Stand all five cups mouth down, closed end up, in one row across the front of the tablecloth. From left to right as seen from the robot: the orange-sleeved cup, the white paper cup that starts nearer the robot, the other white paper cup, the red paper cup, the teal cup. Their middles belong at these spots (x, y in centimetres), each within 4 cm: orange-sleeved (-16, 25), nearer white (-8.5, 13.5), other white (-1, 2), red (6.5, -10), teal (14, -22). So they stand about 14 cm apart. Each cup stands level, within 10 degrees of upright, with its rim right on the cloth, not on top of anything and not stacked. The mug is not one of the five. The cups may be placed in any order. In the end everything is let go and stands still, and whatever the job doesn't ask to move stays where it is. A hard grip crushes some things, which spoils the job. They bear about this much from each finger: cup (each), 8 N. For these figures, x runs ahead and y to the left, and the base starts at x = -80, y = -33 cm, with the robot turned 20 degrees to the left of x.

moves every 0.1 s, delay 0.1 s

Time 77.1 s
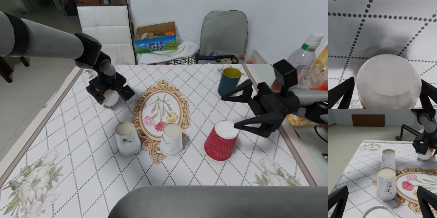C546 R539569317401514493493500600089e619515252 L446605369477596515446501416082e439509286

L497501499500499501495
L498501498500499501495
L498500498499500501495
L498500498499500501495
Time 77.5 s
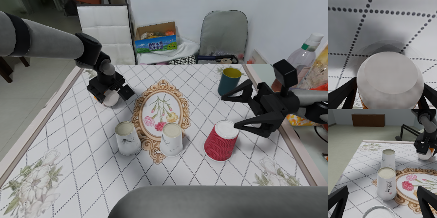C546 R539569317401514493493500600089e619515252 L445605369476596516447501415073e439509287

L499500498499500501495
L499500499500500500495
L500500499500500500495
L499499499500500500495
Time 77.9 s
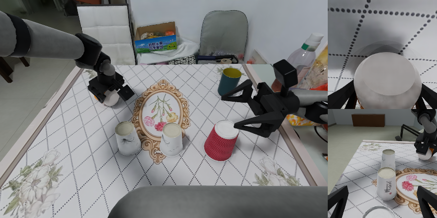C546 R539569317401514493493500600089e619515252 L445605369476596516447501415068e439509287

L498499499500500500495
L499500499500500500509
hold
hold
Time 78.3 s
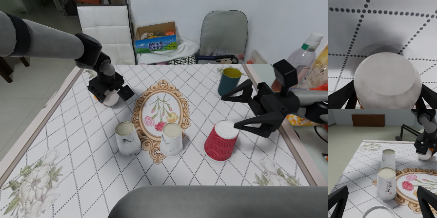C546 R539569317401514493493500600089e619515252 L445605369476596516447500415068e439509286

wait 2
L500494500
L499488500
L499477500
L501467501
L502475502
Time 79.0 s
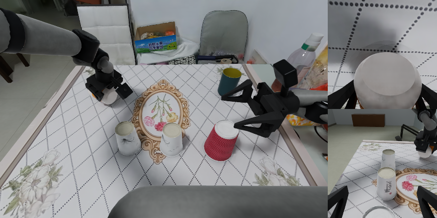C546 R539569317401514493493500600089e619515252 L444599369475595515447499415068e439507285

L502488502
L504496501
L504498500
L503498501
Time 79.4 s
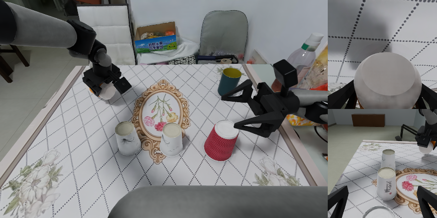C546 R539569317401514493493500600089e619515252 L444596369475595516447500415068e439505284

L502498500
hold
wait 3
L500492499498498496500
L500486498497497491500
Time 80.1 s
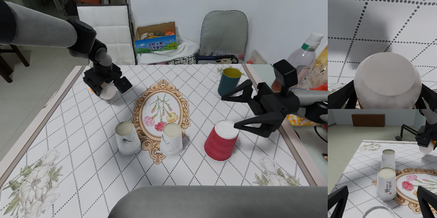C546 R539569317401514493493500600089e619515252 L446596368478597514447500415068e438505283

L498480494496496486500
L492478489495494484500
L491480484495493483500
L493484481495493483500
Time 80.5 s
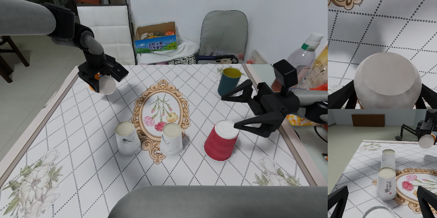C546 R539569317401514493493500600089e619515252 L447588365497600508452506413068e435504279

L494488477494494483500
L494490476495494483500
L494492475495494483500
L493494475494494483500
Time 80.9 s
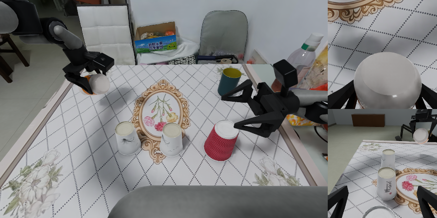C546 R539569317401514493493500600089e619515252 L445583357521598501461510408068e429504272

L496496474494495483500
L496497474494495483500
L496499473494495483500
L496500474495494482500
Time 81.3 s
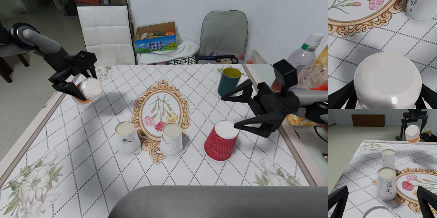C546 R539569317401514493493500600089e619515252 L444581345548588496472511405068e424506265

L496501473494494482500
L495503473494495483500
L496505473494495483500
L497507472493495483500
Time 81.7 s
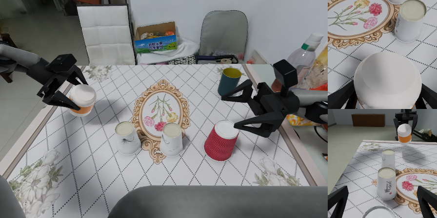C546 R539569317401514493493500600089e619515252 L443580335569572495481511402068e420509260

L496509472493495483500
L496512472493495483500
L497516474493494482500
L497518475493494482500
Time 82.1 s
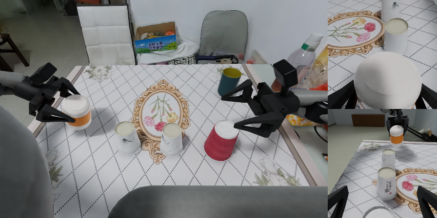C546 R539569317401514493493500600089e619515252 L442582327584555495489508401068e418513257

L498522480493495484500
L498521486493496487500
L499518491495497489500
L500514497498499494500
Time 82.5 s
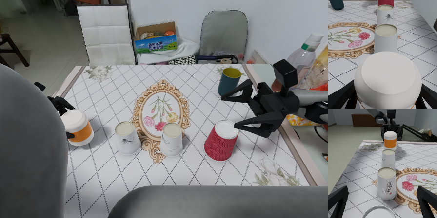C546 R539569317401514493493500600089e619515252 L441590319594533497497500400068e416520259

L502512500
L502509501
L501507501
L501507501
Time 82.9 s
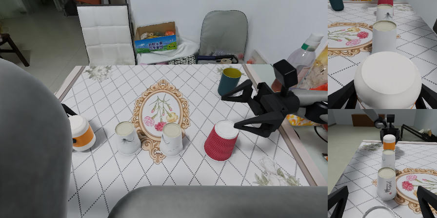C546 R539569317401514493493500600089e619515252 L442593319595531497497500400068e415523260

L501506501
L501506502e497506499
L501506501e497506499
L500508496
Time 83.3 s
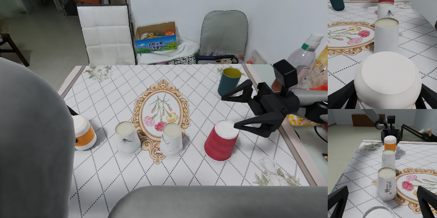C546 R539569317401514493493500600089e619515252 L442594321595531497496503400068e415525261

L499508494497499500520
L500505497498499501520
L500503498498499501512
L500503497
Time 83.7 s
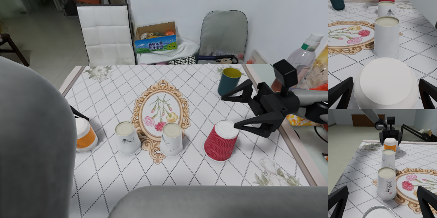C546 R539569317401514493493500600089e619515252 L442595320595531497497501400087e415526261

L499503498
L500503498
L500502498
hold
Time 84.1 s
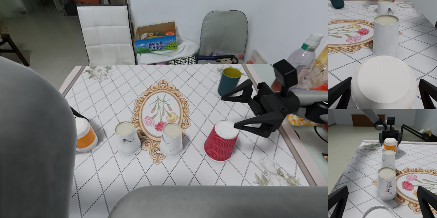C546 R539569317401514493493500600089e619515252 L442596319595531497497500400087e415525261

hold
hold
R507500512499505498500 L500486500
R515501523499510497500 L500472500
R522501532499513497500 L499462501
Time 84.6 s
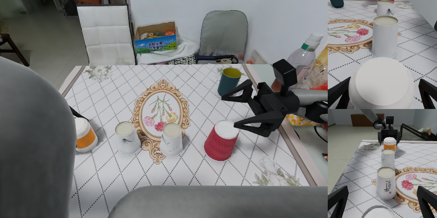C546 R541569320401515498498502600089e619514252 L442592319595531497498499400087e415523259

R524500535500514497500 L498460501
R521500532500513497500 L499464499
R521500530500512496500 L499463500
R523500532500513496500 L499462499
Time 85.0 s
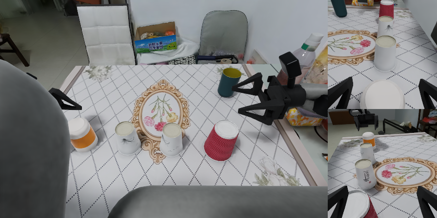C546 R549570330403519513514504599089e619514252 L442580320595532497498499400087e415515253

R522498531500512497500 L499463500
R522499531500512497500 L500477500
R522500532500513497500 L501490500
R521500531500512497500 L501496500
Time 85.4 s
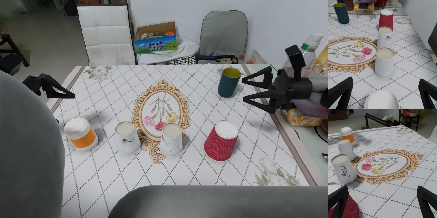C546 R559571343408524531533504594089e619514253 L441570319594533498498499400087e416510248

R520500531500512497500 L501497500
R521500533500513497500 L501497500
R519501531500512497500 L501497501
R518503531500512497500 L500498501
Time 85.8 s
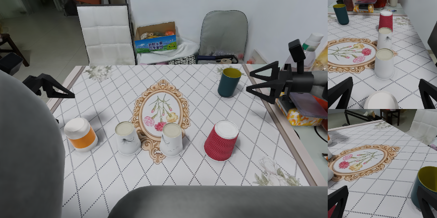C546 R567573353415528544547503588089e619515255 L441570319595532498498499400087e416510248

R516505532500512497500
R514505530500511497500
R508503519500507499500
R503505515500506499500
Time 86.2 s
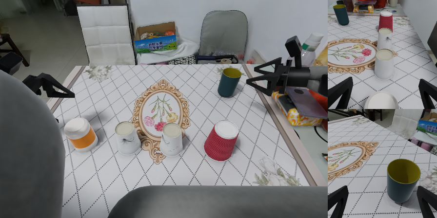C546 R573575365424532556560502580089e618517260 L441569319595532498498500400087e416510248

R502508516500506499500
R500509515500506499500
R500507512500505499500
R501505510500504499500
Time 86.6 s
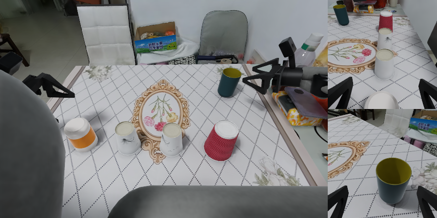C546 R573578369428533561565502576089e618519262 L441569319595532498498500400087e416510248

R502504509500504499500
R501504508500503499500
R501503507500503499500
R502503506500503499500
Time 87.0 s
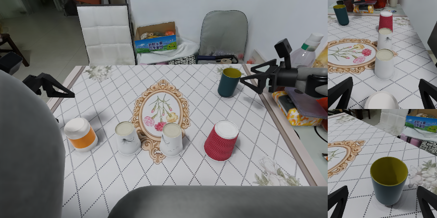C546 R573580372431534564568502573089e618520264 L441569319595532498498500400087e416510248

R502503506
R501503506500502499500
R501502505
R501500504
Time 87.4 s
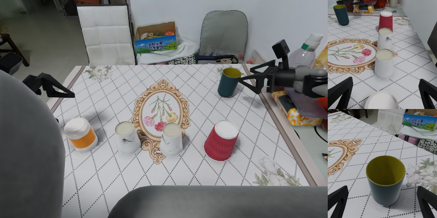C546 R573581373432535565569502572089e618521265 L441569319595532498498500400087e416510248

R502499503
R502499502
R502499502
R502499502
R501500502
hold
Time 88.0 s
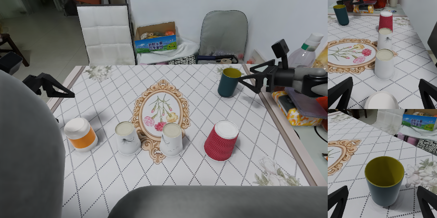C546 R573581374433535565570501572089e617521265 L441569319595532498498500400087e416510248

hold
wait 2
R496505504501500500495
R491512509501500500495
R484520513500500500495
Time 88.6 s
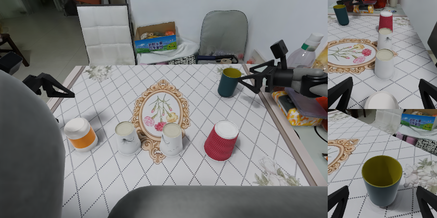C546 R573584376434536566570500571084e617524268 L441569319595532498498500400087e416510248

R480522515
R479523516
R481523514501499501500
R488515509
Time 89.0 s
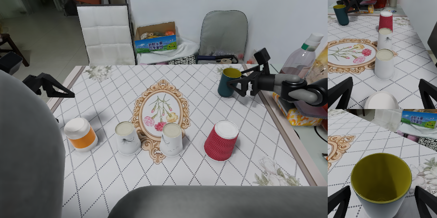C546 R567592381434535566570500571083e615530274 L441569319595532498498500400087e416510248

R492508505
R494503505
R498500504501501501495
R497499501501500501495
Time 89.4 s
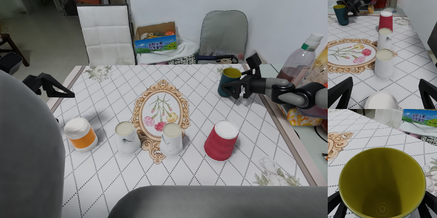C546 R564597384434535566570500571080e613535277 L441569319595532498498500400087e416510248

R498497500501500501495
R498497500501500501495
R499497500501500501495
R499497500501499501495
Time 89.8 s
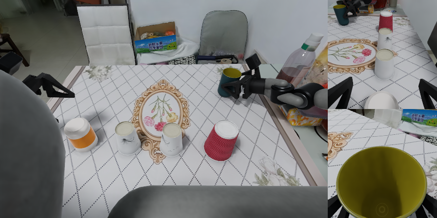C546 R564597384434535566571500571073e613535278 L441569319595532498498500400087e416510248

R499498500500499500495
R498498500500500500495
R498498500
hold
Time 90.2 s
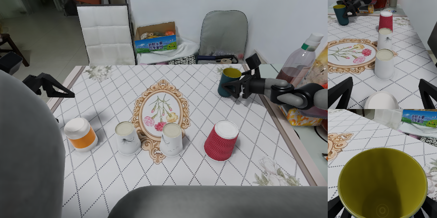C546 R564597384434534566571500571069e613535278 L441569319595532498498500400087e416510248

hold
R500499500500500500495
R500499500500500500509
hold
hold
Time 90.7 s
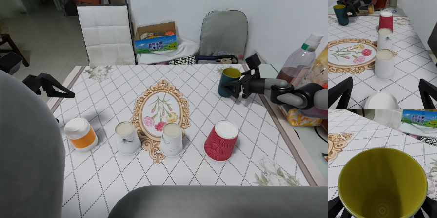C546 R564597384433534566571500571068e613535278 L441569319595532498498500400087e416510248

hold
R500494500
R500488500
R500477500
R504470501
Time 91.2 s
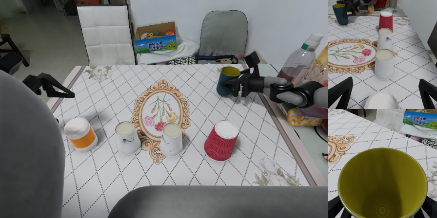C546 R562592384433534566570500572069e613533277 L441569319595532498498500400087e416510248

R505479501
R504492500
R502500499
R502501499
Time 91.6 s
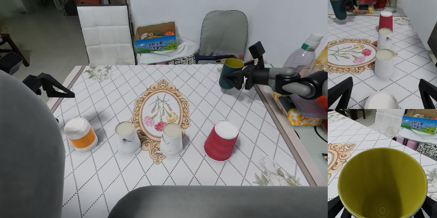C546 R563587384433534566570499571069e614530276 L441569319595532498498500400087e416510248

R502502499
R502501499
R502501499
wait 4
R500497500497498496500
R500494499495497491500
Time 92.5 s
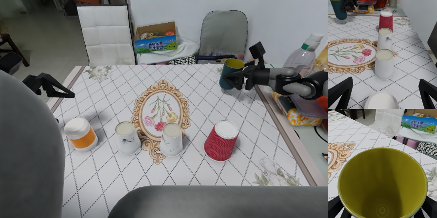C546 R563588384434536566570500571069e614529276 L441569319595532498498500400087e416510248

R499485501494495487500
R498480502494494485500
R497481501493494484500
R495482500493494484500
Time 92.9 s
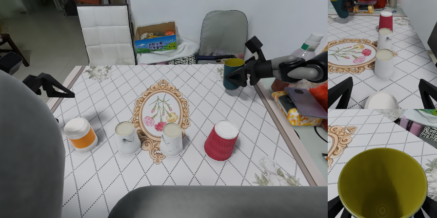C546 R564585383439557555565496576069e612522276 L441569319595532498498500400087e416510248

R495489497493494483500
R495493494492494483500
R494499494492494484500
R494502496492494484500
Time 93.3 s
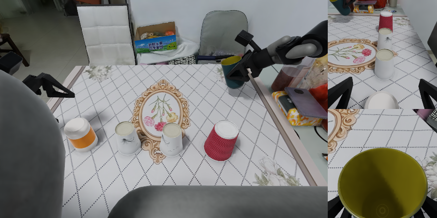C546 R563584380451576543558491581069e608516279 L441569319595532498498500400087e416510248

R495505496492494483500
R495506496492494484500
R495505498492494484500
R496505499492494484500
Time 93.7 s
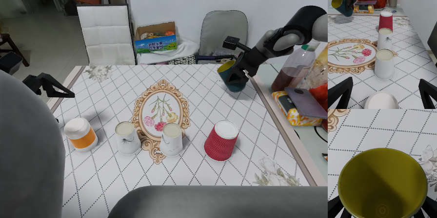C546 R563588377468591528549490586069e602513285 L441569319595532498498500400087e416510248

R495506499492494484500
R495506498492494484500
R496506498492494483500
R495506499492493483500
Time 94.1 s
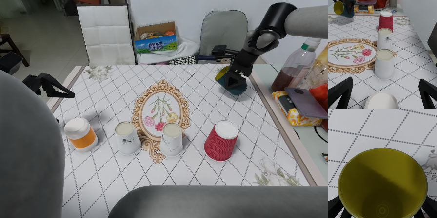C546 R563592375486598516542492591069e594512291 L441569319595532498498500400087e416510248

R495506501492493484500
R495506500492494484500
R497506500492495484500
R496506501492494484500
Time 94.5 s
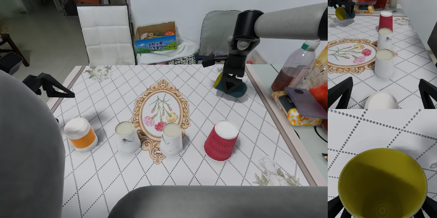C546 R563597374511599501532496595069e581513298 L441569319595532498498500400087e416510248

R496506501491494483500
R495507501491494483500
R494507502496496491500
R493507502499498498500
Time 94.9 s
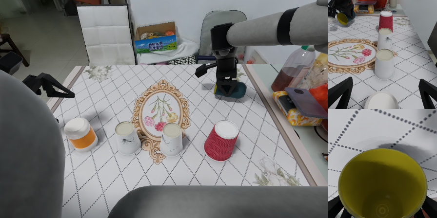C546 R562601374531595491525501597069e570516303 L441569319595532498498500400087e416510248

R499507501
R501505503
R500503503
R500503504
